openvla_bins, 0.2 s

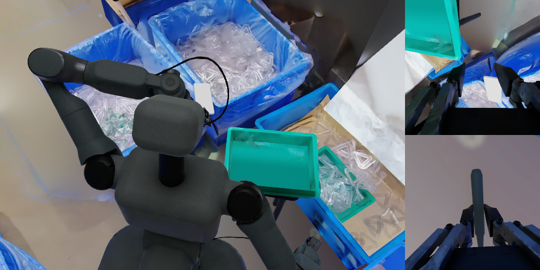R 455 550 1676, 22 29 93, 79 51 -34, 17. L 5 -34 1369, 35 34 87, -94 11 34, 45. Camera 1720, 0 -54 -84

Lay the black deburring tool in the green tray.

128 128 128 128 128 128 0 128 128 128 128 128 128 114
